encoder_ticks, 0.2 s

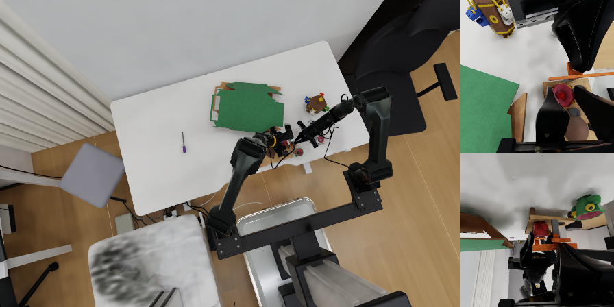R joints 0 138 -50 72 59 6, 236 -130 88, -20 79 -58, -97 -25 1, 0. L joints -43 140 -70 81 -25 -35, 259 -85 61, -2 -61 -79, -100 5 -2, 39. Camera 42 257 1255, 20 -6 -98, -29 -96 0
2047,3615,1478,2863,2720,2121,0,1561,3640,1249,2969,1762,1650,39

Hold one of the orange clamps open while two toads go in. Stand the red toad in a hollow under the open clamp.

2047,3615,1478,2863,2720,2121,0,1561,3628,1253,2980,1765,1639,33
